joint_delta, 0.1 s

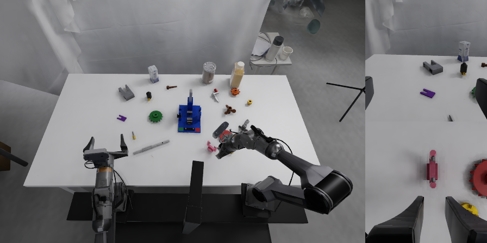R joints 46 68 -33 6 41 -17, 194 -158 112, 27 26 -93, 70 -72 1, 23. L joints 7 1 -1 5 8 -3, 186 322 208, 99 13 -7, 13 -99 -7, 105. Camera -173 38 927, 52 -2 -85, -1 -100 2

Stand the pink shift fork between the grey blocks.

R508515492501511497499
